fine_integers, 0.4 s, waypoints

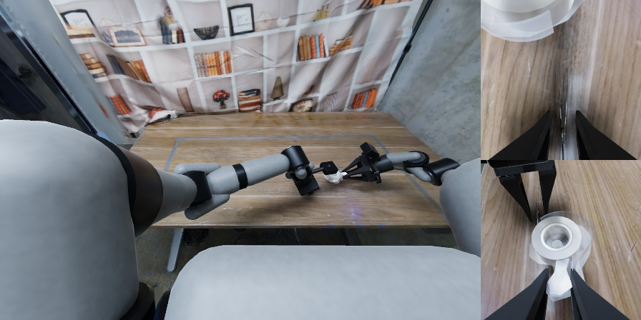R 466 -325 72, 6 82 -58, 100 -8 0, 19. L 437 -201 16, 7 -49 -87, -99 -15 0, 23. Base. Camera 65 58 560, 70 1 -71, 0 -100 0
46575,-32533,7219,-17191,-15879,-8895,1946,43701,-20134,1563,20876,-17979,5511,2261,0,0,0

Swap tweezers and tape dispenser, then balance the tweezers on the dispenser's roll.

46580,-32539,7219,-17202,-15883,-8884,0,44125,-20581,4405,20328,-17912,6185,4142,-3,0,-6
